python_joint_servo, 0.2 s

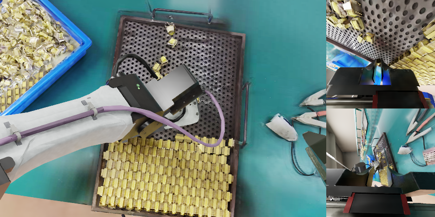R joints 3 74 34 12 -28 60, 347 -187 158, 76 51 -41, -18 -44 -88, 41. L joints -37 116 76 -43 -17 23, 325 147 21, 27 16 -95, -81 -49 -31, 12. Camera 154 8 751, 28 9 -96, 31 -95 0
right.servo_j([0.051, 1.299, 0.600, 0.214, -0.490, 1.056])
right.gripper.move(0.041)
left.servo_j([-0.640, 2.018, 1.329, -0.756, -0.289, 0.407])
left.gripper.move(0.012)

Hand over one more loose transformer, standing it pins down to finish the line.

left.servo_j([-0.638, 1.921, 1.331, -0.772, -0.268, 0.354])
left.gripper.move(0.000)
